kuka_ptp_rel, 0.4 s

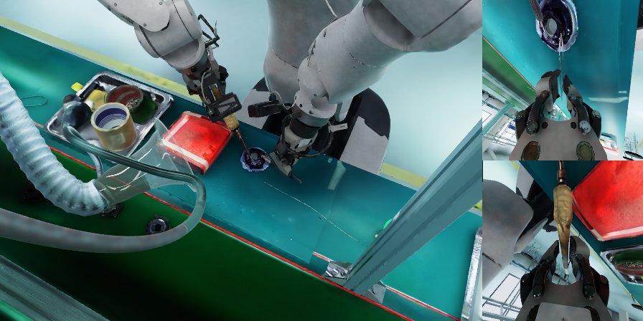R joints -8 -34 -20 -129 2 25 65, 150 -142 100, -33 17 -93, 67 -66 -35, 19. L joints 160 98 -118 -123 27 32 -35, 229 67 42, 31 -14 -94, -83 45 -34, 5. Camera 659 176 736, -49 -24 -84, -45 89 0

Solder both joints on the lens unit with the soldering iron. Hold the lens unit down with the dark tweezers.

R: PTP_REL {A1 0.86, A2 -0.32, A3 0.91, A4 -0.24, A5 1.06, A6 0.46, A7 1.01}
R: GRIP(0.0)
L: PTP_REL {A1 -0.04, A2 -0.06, A3 -0.02, A4 -0.03, A5 -0.03, A6 -0.03, A7 0.01}
L: GRIP(0.0)
